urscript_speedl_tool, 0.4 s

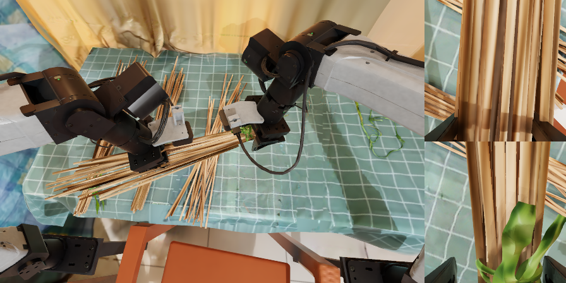R 79 440 226, -29 95 -12, -29 3 96, 66. L -132 433 177, 23 97 7, 33 -1 -94, 47. Camera 564, -3 90 43, 100 4 0

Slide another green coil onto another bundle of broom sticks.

speedl(in_tool([-0.016, 0.008, -0.086, -0.14, -0.05, -0.09]), a=5) # right
rq_move(83) # right
speedl(in_tool([-0.051, -0.058, -0.014, 0.07, 0.01, -0.21]), a=5) # left
rq_move(242) # left
